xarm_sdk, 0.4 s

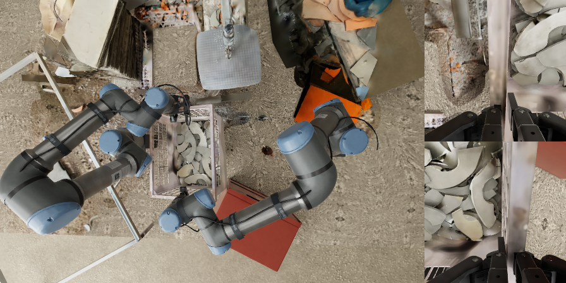R -266 193 465, 0 1 -100, -100 -3 0, 7. L 154 249 437, 0 1 -100, -100 -2 0, 9. Camera -1 -3 1437, 0 7 -100, 0 -100 -7
right.set_servo_cartesian([-265.7, 193.3, 464.6, -179.9, 0.5, -88.2])
right.set_gripper_position(73)
left.set_servo_cartesian([153.6, 249.4, 436.7, 179.9, 0.4, -88.8])
left.set_gripper_position(90)

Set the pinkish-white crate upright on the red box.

right.set_servo_cartesian([-270.8, 195.8, 487.5, -180.0, 0.3, -88.3])
right.set_gripper_position(0)
left.set_servo_cartesian([149.2, 253.6, 461.6, 179.9, 0.5, -88.8])
left.set_gripper_position(0)
